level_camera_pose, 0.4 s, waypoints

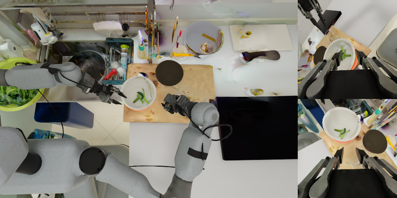R 87 887 250, -39 82 41, 55 -15 82, 41. L -139 904 258, 69 69 -19, -61 42 -67, 42. Camera 1109, 0 96 28, 100 0 0
R522722312461582541555485582041 L465726315569569481439542433042

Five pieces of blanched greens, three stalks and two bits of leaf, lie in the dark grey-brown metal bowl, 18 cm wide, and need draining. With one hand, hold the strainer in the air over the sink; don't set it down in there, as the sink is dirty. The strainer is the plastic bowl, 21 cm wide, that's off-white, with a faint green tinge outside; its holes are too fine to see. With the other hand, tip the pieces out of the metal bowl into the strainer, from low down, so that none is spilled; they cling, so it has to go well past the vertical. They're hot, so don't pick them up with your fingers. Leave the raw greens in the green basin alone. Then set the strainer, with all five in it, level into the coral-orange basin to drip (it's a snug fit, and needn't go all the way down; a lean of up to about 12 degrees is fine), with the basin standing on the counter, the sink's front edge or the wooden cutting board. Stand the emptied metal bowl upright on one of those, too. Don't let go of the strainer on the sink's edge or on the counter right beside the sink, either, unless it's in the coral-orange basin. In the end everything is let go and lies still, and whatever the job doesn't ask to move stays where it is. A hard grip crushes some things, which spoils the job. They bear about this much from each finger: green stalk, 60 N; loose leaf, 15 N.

R521722313461582541555485582042 L465726314569570481439542433042
